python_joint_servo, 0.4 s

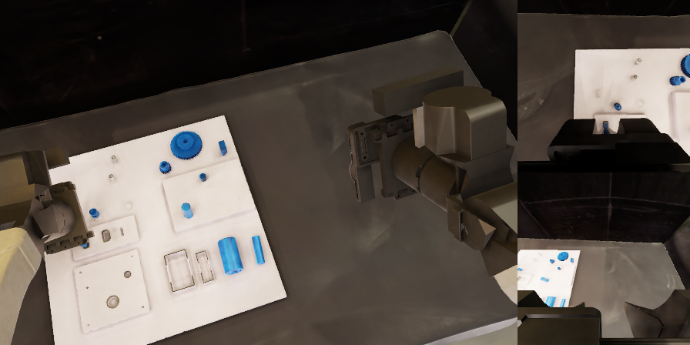R joints 0 72 71 -41 0 0, 339 -252 223, 75 0 -66, -1 -100 0, 74. L joints -5 117 90 -37 -2 -4, 450 213 44, 43 0 -90, -1 -100 -1, 7. Camera 139 -5 766, 41 -14 -90, -33 -94 0
right.servo_j([-0.008, 1.261, 1.247, -0.708, -0.001, 0.001])
right.gripper.move(0.074)
left.servo_j([-0.092, 2.050, 1.571, -0.649, -0.041, -0.066])
left.gripper.move(0.007)

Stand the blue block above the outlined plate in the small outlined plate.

left.servo_j([-0.092, 2.093, 1.574, -0.649, -0.043, -0.065])
left.gripper.move(0.000)
